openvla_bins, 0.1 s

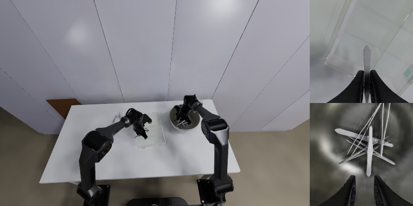R 176 124 981, -15 64 75, 54 69 -48, 22. L -100 203 908, -2 63 78, 62 62 -49, 6. Camera 913, -1 -62 -78

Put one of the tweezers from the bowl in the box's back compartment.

128 128 128 129 128 128 53 133 131 127 128 136 138 0
